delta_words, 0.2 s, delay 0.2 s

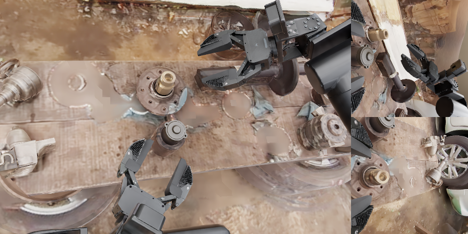R 214 547 373, -80 60 -8, -12 -2 99, 66. L 135 552 160, 43 18 88, 89 4 -45, 67. Camera 713, 25 89 38, 96 -27 0

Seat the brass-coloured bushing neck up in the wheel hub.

done
